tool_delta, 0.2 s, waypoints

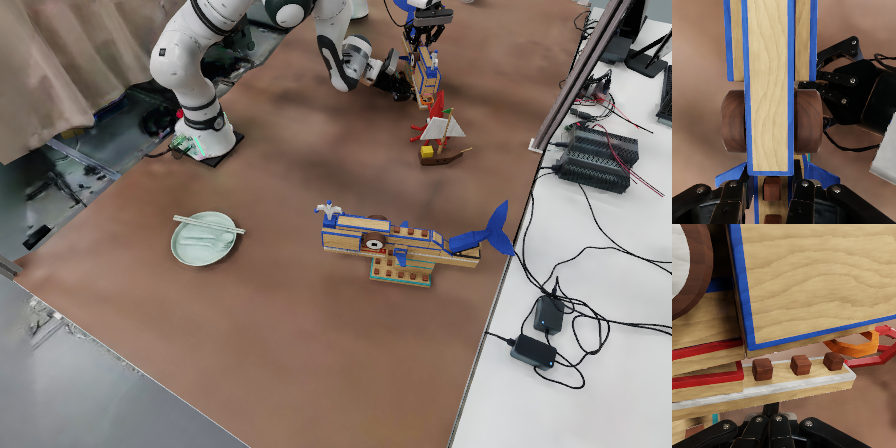R 291 860 1167, 89 39 -23, -25 0 -97, 0. L 293 727 1258, 1 100 -1, -100 1 -9, 32. Camera 901, -1 82 57, 100 1 0

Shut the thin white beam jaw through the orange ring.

R505498501499497500501 L501499500500500500468
